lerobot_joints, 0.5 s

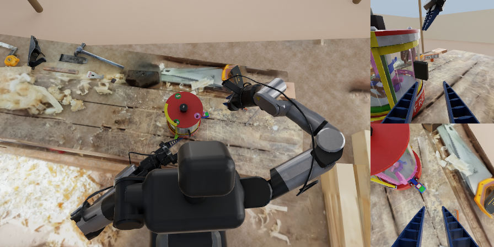R joints -96 -89 88 -108 66 -48 68, 429 -193 204, 27 42 -86, 84 -54 1, 28. L joints 15 49 -39 -123 -9 -20 63, 252 22 116, 56 -83 -1, -83 -56 0, 41. Camera -14 33 1271, 30 -2 -95, -5 -100 1
{"right_j1.pos": -96.3, "right_j2.pos": -88.9, "right_j3.pos": 88.5, "right_j4.pos": -107.7, "right_j5.pos": 66.5, "right_j6.pos": -48.4, "right_j7.pos": 67.7, "right_grip.pos": 28, "left_j1.pos": 14.8, "left_j2.pos": 49.3, "left_j3.pos": -39.1, "left_j4.pos": -122.5, "left_j5.pos": -9.2, "left_j6.pos": -19.8, "left_j7.pos": 63.3, "left_grip.pos": 41}

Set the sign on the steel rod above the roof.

{"right_j1.pos": -86.2, "right_j2.pos": -89.3, "right_j3.pos": 90.0, "right_j4.pos": -97.8, "right_j5.pos": 59.5, "right_j6.pos": -44.5, "right_j7.pos": 49.8, "right_grip.pos": 27, "left_j1.pos": 14.8, "left_j2.pos": 49.3, "left_j3.pos": -39.1, "left_j4.pos": -122.5, "left_j5.pos": -9.2, "left_j6.pos": -19.8, "left_j7.pos": 63.3, "left_grip.pos": 40}
